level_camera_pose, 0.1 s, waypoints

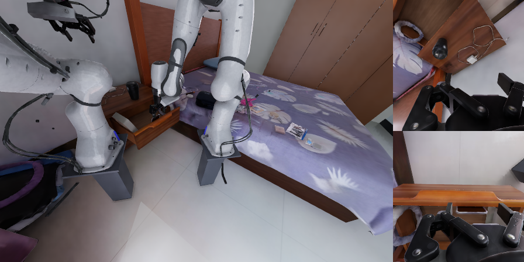R -199 520 734, -9 99 5, -53 0 -85, 89. L -547 141 753, -9 87 48, -97 2 -23, 88. Camera 538, 8 65 75, 99 -12 0
R450630434491599505447500415089 L363535438491587548403502477088

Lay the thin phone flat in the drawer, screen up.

R451638432491599505447500415089
